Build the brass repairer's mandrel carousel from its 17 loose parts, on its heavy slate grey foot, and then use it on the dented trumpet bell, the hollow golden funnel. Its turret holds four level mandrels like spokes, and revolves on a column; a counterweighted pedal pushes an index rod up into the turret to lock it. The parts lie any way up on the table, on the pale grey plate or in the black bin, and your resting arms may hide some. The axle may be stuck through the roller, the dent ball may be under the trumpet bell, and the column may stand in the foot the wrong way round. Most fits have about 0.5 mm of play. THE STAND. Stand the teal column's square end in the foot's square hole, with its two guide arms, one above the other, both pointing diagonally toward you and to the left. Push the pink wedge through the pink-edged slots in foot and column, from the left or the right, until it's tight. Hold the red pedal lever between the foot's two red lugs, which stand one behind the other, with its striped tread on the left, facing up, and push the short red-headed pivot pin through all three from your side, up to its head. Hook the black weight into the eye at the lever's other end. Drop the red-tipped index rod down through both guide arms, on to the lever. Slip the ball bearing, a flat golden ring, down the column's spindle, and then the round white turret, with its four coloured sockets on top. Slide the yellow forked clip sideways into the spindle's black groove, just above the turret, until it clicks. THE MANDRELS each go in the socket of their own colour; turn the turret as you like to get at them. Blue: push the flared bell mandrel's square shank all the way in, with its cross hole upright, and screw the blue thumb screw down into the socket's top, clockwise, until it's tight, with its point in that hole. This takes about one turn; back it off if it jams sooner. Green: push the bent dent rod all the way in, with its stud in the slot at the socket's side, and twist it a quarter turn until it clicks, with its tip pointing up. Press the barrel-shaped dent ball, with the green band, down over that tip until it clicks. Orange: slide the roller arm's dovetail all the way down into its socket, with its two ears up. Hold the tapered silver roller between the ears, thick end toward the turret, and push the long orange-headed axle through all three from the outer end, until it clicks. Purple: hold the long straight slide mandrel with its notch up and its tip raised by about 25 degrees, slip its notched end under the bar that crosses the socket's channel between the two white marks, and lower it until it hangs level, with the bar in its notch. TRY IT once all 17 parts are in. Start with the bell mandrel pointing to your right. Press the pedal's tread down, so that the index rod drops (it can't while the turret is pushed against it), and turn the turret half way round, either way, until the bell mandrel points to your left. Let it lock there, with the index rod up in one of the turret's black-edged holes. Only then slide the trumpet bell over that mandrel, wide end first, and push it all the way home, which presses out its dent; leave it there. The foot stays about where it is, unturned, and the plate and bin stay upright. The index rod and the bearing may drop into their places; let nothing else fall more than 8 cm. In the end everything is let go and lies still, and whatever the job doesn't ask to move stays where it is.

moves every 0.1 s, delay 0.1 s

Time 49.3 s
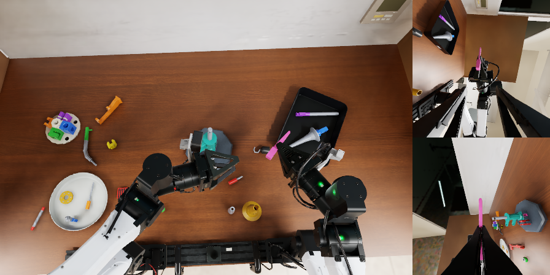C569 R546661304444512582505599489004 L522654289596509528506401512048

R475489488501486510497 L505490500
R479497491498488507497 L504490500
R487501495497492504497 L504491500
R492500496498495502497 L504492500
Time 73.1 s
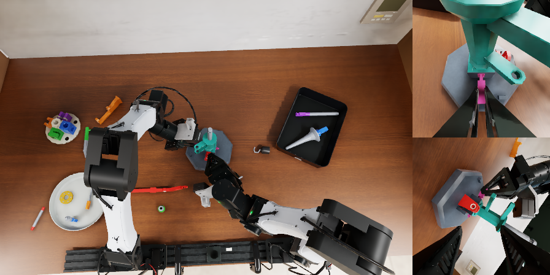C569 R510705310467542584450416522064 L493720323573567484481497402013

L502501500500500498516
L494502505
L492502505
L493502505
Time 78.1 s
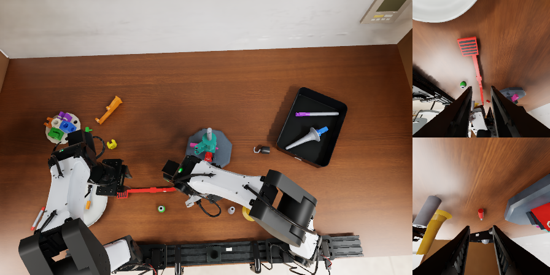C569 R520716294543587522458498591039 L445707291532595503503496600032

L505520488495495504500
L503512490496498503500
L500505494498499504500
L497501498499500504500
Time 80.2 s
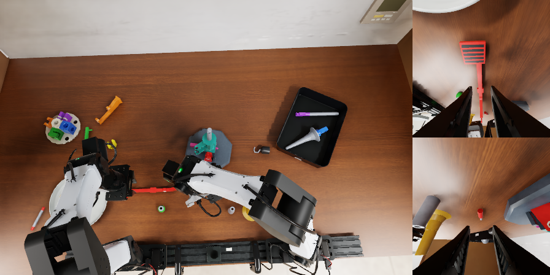C569 R520716294544587523458498591039 L447716290526597504496497600032

L504517496497499500500
L504515495496499499500
L503513495496499499500
L502513496497499499500
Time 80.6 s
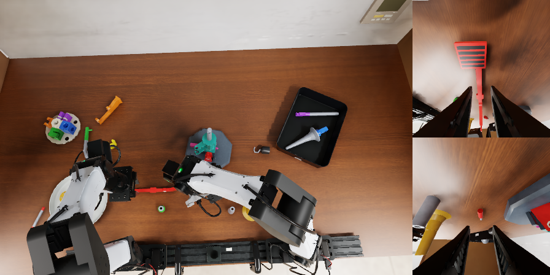C569 R520716294544587523458498591039 L448720290525597504496497600032

L503513496497500499500
L504513496497500499500
L504512496497500499500
L502509495496499499500
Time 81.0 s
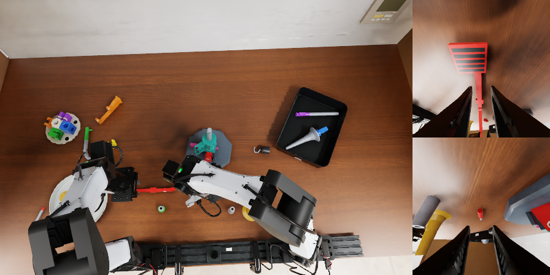C569 R520716294544587523458498591039 L448723290525597505496496600032

L502506495496499499500
L501505496497500499500
L501505497
L501505497
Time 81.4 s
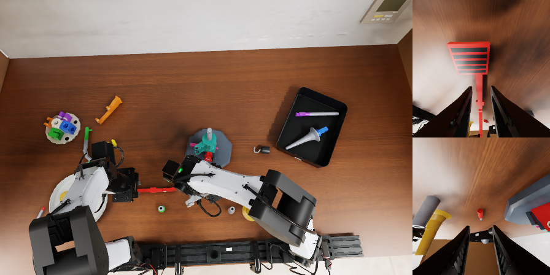C569 R520716294544587523458498591039 L449724290525597504495498600032

L501504497
L500502499
hold
hold
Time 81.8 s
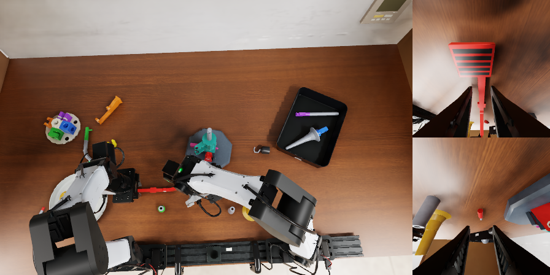C569 R520716294544587523458498591039 L449725289526597502495500600032

L500500500500500500468
L500500500500500500468
L500500500500500500490
L500500500500500500493
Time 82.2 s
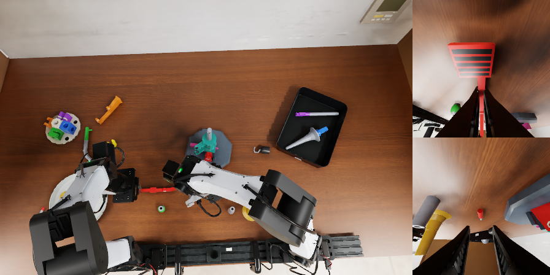C569 R520716294544587523458498591038 L449725289526597502495500600008

L500500500500500500493
L500500500500500500493
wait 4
R504508502500499500500
R508515503
R511516503499498500500
R510513503
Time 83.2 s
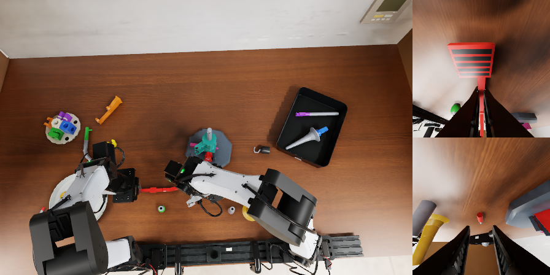C569 R521719294542588523458497591038 L449725289526597502495500600008

R508510503
R507508503
R506507503
R504504503
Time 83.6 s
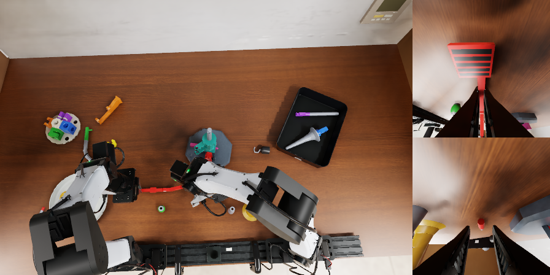C569 R523724295542588523458497590038 L449725289526597502495500600008

R504504503
R504506503499498499500
R506507502
R505506502
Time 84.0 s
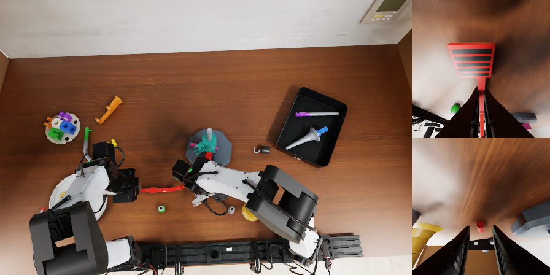C569 R524725296542588523457497590038 L449725289526597502495500600008

R503504501
R502502501
hold
hold
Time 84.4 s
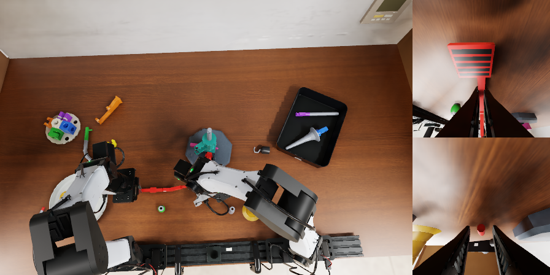C569 R525727296542588522457498590038 L449725289526597502495500600008

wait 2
R501500501500499500462
R501500501500499500462
R500500500500499500487
R500499500500500500490
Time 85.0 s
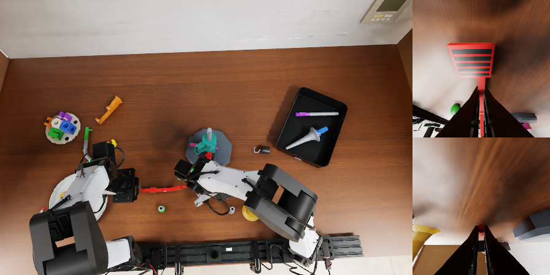C569 R525727296542588523456498590011 L449725289526597502495500600008

R500499500500500500490
R499499500501500500490
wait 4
R504480497500502499490 L502484493497501499493
R509461495499504497490 L505468486494502498493
R515448488505509501490 L498451504501504496493
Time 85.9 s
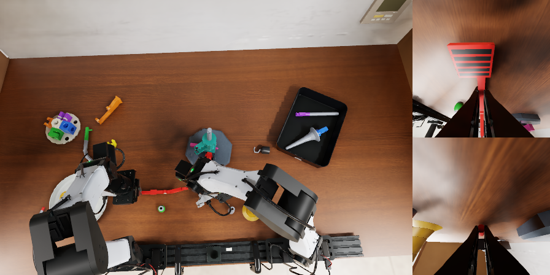C569 R529725294547586520456504590011 L450724285528596495495507600008

R513443486514513509490 L488442531512505496493
R498446485519515516490 L481452548513502490493
R484453484520514518490 L479464552509498484493
R462466493517511518490 L498486558507499480493
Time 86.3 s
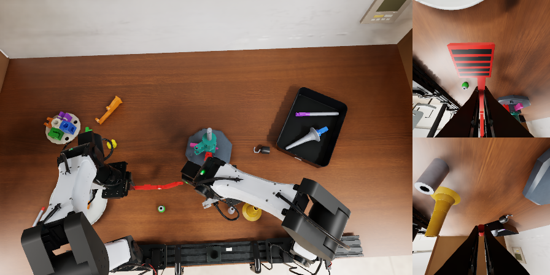C569 R533708290544586524465492593011 L446709291533594495497506600008

R449473503514510517490 L520501561508502479493
R445478510511508515490 L547505554510505482493
R451485509508506511490 L565502546512506485493
R459490506506504508490 L576497528509506486493
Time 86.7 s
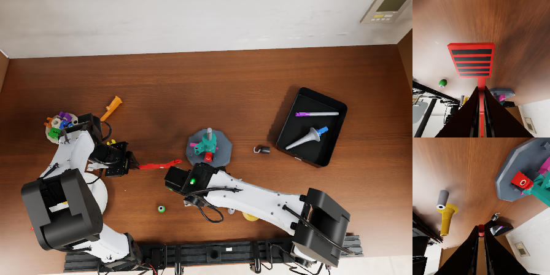C569 R519700290533589533475475593011 L452712308547588499503499600008

R462490506505502508490 L579498511503505486493
R474492503503501506490 L575505487494506488493
R484493501502501504490 L568509476489506491493
R491494500502501503490 L546509485488503493493
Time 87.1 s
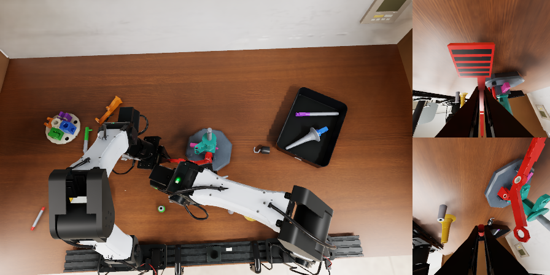C569 R510699292529589535478470593011 L476714311555584498516492598008

R491495500 L528507499489500495493
R492495499 L514501512494498496493
R492495499 L510494523499498497493
R493496500 L509489522501498496493
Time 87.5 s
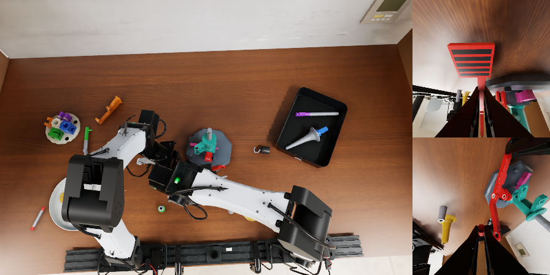C569 R509698292528589536479469593011 L485719309556582488518502598008

R496497500 L508491518501499496493
L507492512501499497493
L506492509501499497493
L506491507501499497493
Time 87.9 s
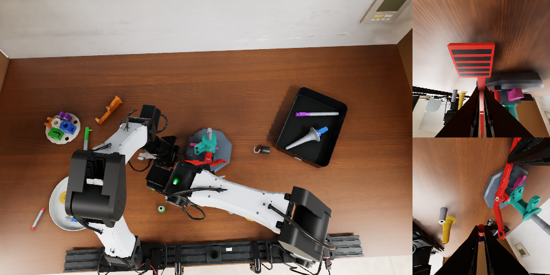C569 R508697292527589537480468593011 L486718312556582488518502598008

L506491508501499497493
L506491508501499497493
L505491508501499497493
L504493505500499497493
L503496502
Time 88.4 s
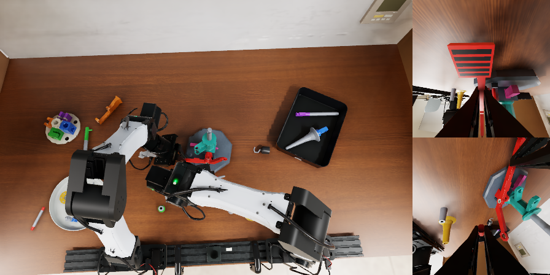C569 R508697292527589537480468593011 L486717314557581489518500598008

L502498501
hold
hold
hold
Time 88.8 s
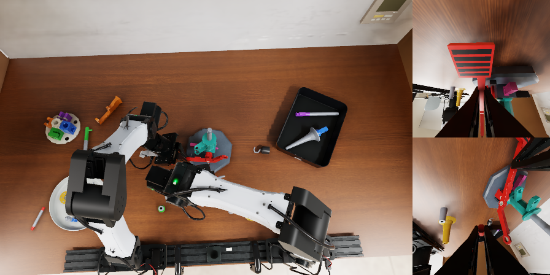C569 R508697292527589537480468593011 L487716314559580489517500599008

hold
L496500500501499500493
L493500501502498500493
L494500502
L496501501
L497500503
L497500505
L498500508
L499500511
L499501510
L499501509
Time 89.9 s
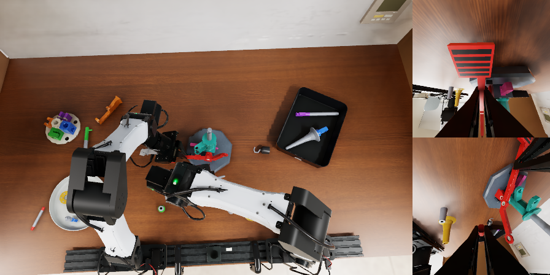C569 R508697292527589537480468593011 L487716316559580490517500599008

L500501509
L500500510
L499500508
L498500504
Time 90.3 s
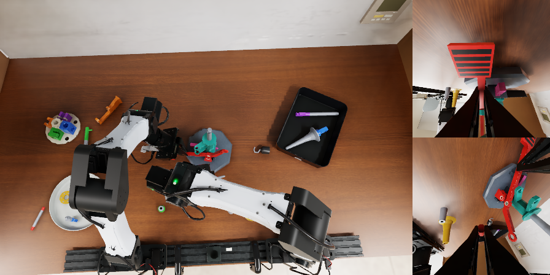C569 R508697292527589537480468593011 L488716319559580491516499599008

L498500502
L498500502
L498500501
L498500502
hold
L498500501501500501493
L497500502
L497500501
L497500501
L497500501
L497500501
L497500501
L497500501
L497500501
L498500501
hold
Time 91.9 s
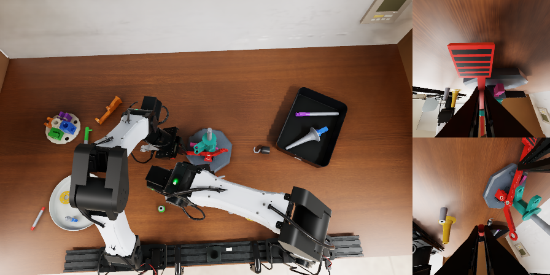C569 R508697292527589537480468593011 L487717320559580491516499599008

hold
hold
L500499500500500502493
L500500500
L500500500501500503493
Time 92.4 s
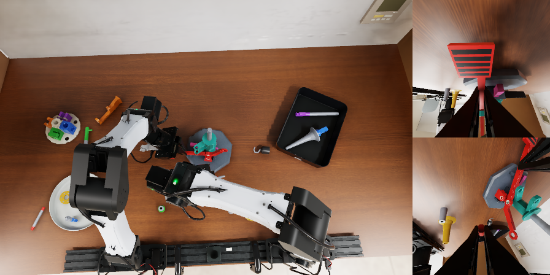C569 R508697292527589537480468593011 L487717320558581491516499599008

L501500499501501503493
L501500499501500503493
L501500499501500503493
L502499499501500503493
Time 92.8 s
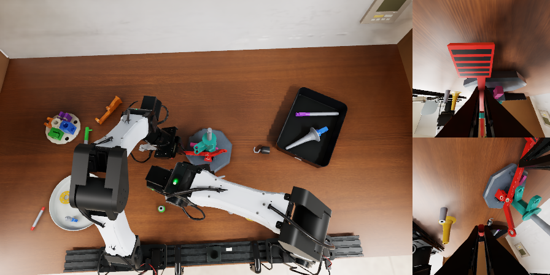C569 R508697292527589537480468593011 L486717320556583492516499599008

L502499498500500503493
L503498498
L503498499
L503497500
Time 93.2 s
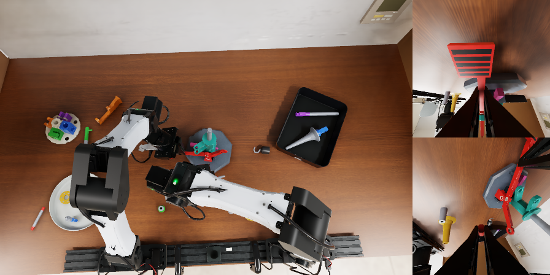C569 R508697292527589537480468593011 L486718320554584491516500599008

L503497500
L502497500
L502497500
L501497500
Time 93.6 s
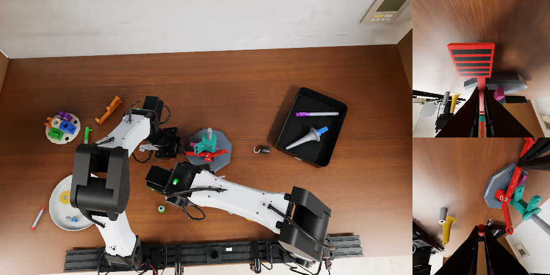C569 R508697292527589537480468593011 L486718320553584491516500599008

L501498500
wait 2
L500500500501500501493
hold
L499502499501500504493
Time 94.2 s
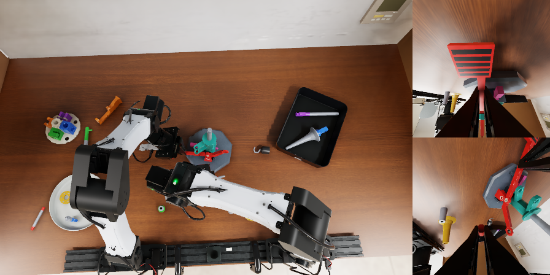C569 R508697292527589537480468593011 L486717320553585492516499599008

L498504499500500506493
L497506499501499509493
L496507499501499511493
L496506499501499509493
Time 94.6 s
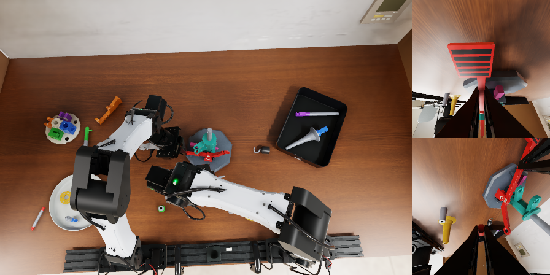C569 R508697292527589537480468593011 L487717320549587493517498599008

L495505499500499506493
L495505499499499504493
L496505498
L497504498
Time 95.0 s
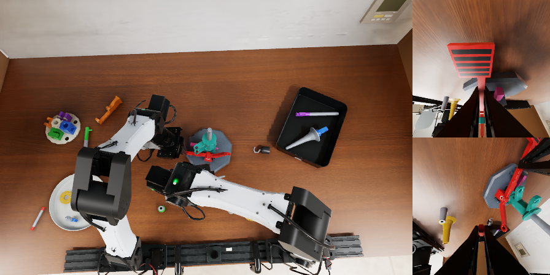C569 R508697292527589537480468593011 L486718320545589494517498598008

L498504498
L498503498
L498503498
L499503498
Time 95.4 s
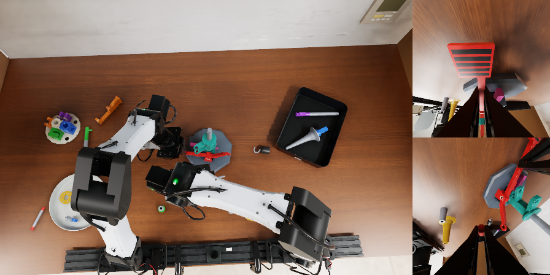C569 R508697292527589537480468593011 L486718320544590494517498599008

L499503499
L499503498
L499503498
L499502498
L500502498
L500502499
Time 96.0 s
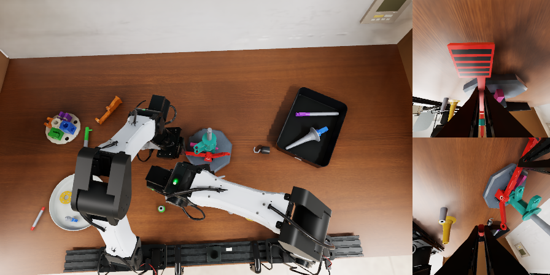C569 R508697292527589537480468593011 L486718320543590494516499599008

hold
hold
L500501499500500499493
L500502500500500498493
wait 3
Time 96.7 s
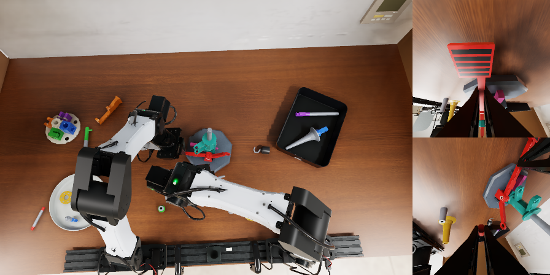C569 R508697292527589537480468593011 L486718320543590494516499599008

hold
L501500499499501497493
L501501499499502497493
hold
L500501500500500500493
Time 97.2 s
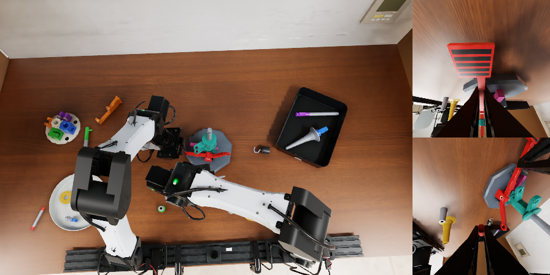C569 R508697292527589537480468593011 L486718320545589494516498599008

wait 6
L500500500
L501500499500500502493
hold
hold
hold
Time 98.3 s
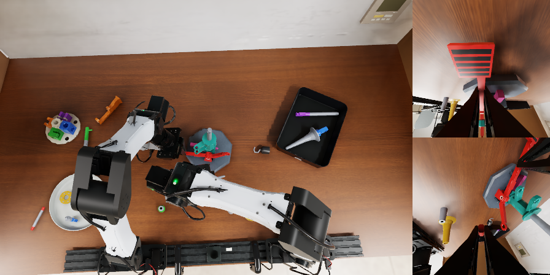C569 R508697292527589537480468593011 L486719320545589494516498599008

hold
R502503501500488498490
R504506502500476496490
R510508499499467492490
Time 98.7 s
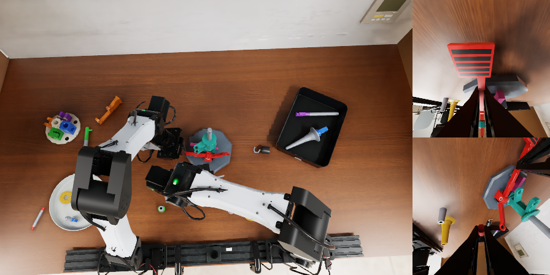C569 R507699292525589538475468591011 L486719320544590494516499599008

R514504496498463490490
R510503497498460489490
R506505498498459488490
R501508500498458486490
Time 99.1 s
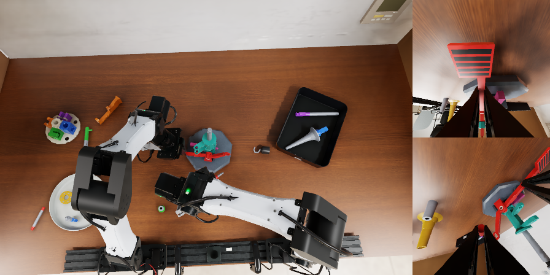C569 R508702292516588544443472577011 L486719320544590494516499599008

R498510500499457485490
R492514501499458484490
R490516501500458483490
R490523501499463483490
